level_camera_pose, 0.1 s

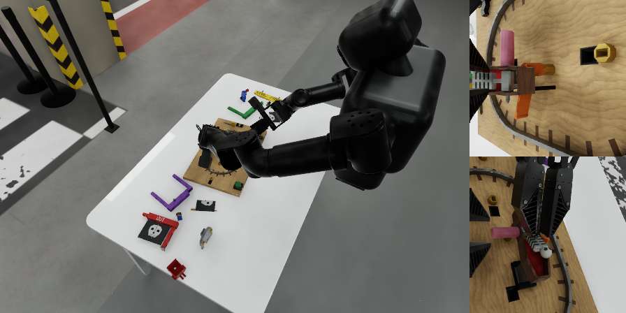R 13 989 891, -75 65 -10, 33 50 80, 21. L -54 995 913, 22 73 65, -94 -3 35, 15. Camera 1082, 0 78 63, 100 0 0
R503747473425565490533550580021 L486749478522573565406497535015

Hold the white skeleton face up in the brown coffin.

R504747472425565490533550580020 L486749478522573565406497535000
